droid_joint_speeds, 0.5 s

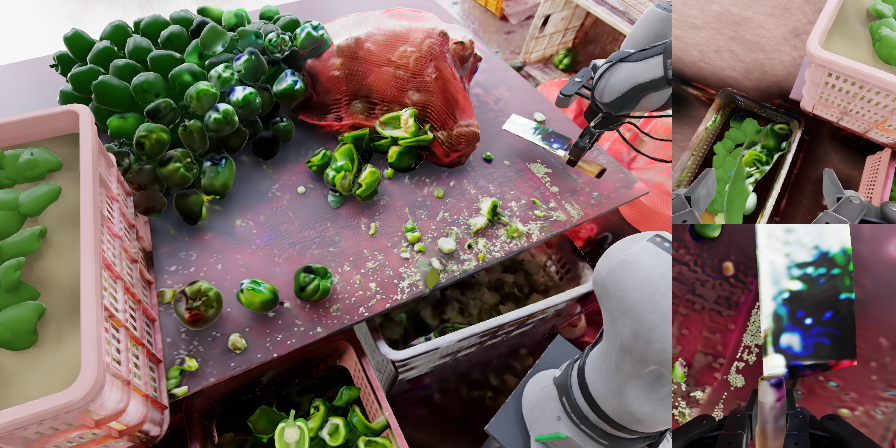R joints 77 -33 -139 -122 -35 142 -41, 273 -882 421, 1 1 -100, 3 -100 -1, 25. L joints 9 -64 4 -164 -1 128 12, 347 447 754, 48 1 -88, -1 -100 -2, 89. Camera 155 -11 1138, 41 -40 -82, -69 -73 1

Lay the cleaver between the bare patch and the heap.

[-0.10, 0.05, 0.11, -0.03, 0.01, -0.04, -0.01, 1.00, 0.00, 0.00, 0.00, 0.00, 0.00, 0.00, 0.00, 0.00]
